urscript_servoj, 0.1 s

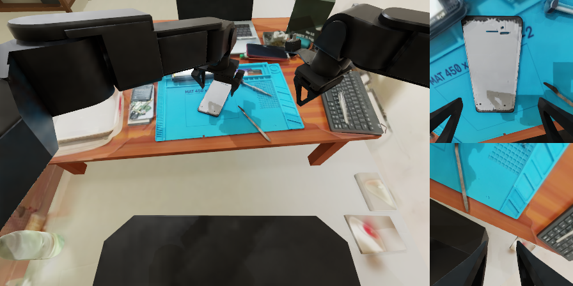R joints -72 43 84 -100 -78 -23 85, 550 -198 129, -1 1 -100, 55 -83 -1, 35. L joints 72 -7 -91 59 83 33 -76, 656 20 57, 0 0 -100, -34 -94 0, 92. Torso joints 320. Base. Camera 218 27 484, 50 0 -87, 0 -100 0
servoj([-1.2517, 0.7549, 1.4720, -1.7527, -1.3664, -0.4100, 1.4843]) # right
rq_move(167) # right
servoj([1.2503, -0.1222, -1.5828, 1.0372, 1.4535, 0.5833, -1.3278]) # left
rq_move(19) # left
set_torso([0.320])
set_base([0.000, 0.000, 0.0000])

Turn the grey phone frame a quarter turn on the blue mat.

rq_move(166) # right
rq_move(20) # left
set_base([0.004, 0.001, 0.0000])
